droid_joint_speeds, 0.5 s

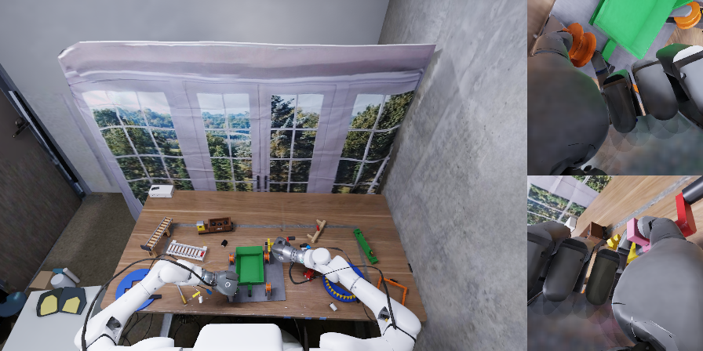R joints -26 -64 -51 -112 -128 14 -23, 579 -116 136, 96 5 -26, 4 -100 -3, 9, tips -66 -153 222, -66 -169 224, -35 -148 128, -15 -150 123, 1 -156 117. L joints 38 65 33 -120 91 -56 15, 380 115 77, 49 1 -87, 5 -100 2, 27, tips -57 152 220, -56 186 220, -27 155 120, -5 155 118, 13 161 109. Camera -129 -55 1312, 70 1 -71, 1 -100 -1

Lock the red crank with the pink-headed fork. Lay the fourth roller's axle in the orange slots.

[0.01, 0.00, 0.00, 0.00, -0.01, 0.00, -0.01, 0.73, -0.008, 0.013, 0.006, -0.005, -0.011, 0.004, 0.000, 0.000, 0.000, 0.000, 0.000, 0.000, 0.000, 0.000, 0.000, 0.00, 0.00, 0.00, 0.00, 0.00, 0.00, 0.00, 0.69, 0.000, 0.000, 0.000, 0.000, 0.000, 0.000, 0.000, 0.000, 0.000, 0.000, 0.000, 0.000, 0.000, 0.000, 0.000]
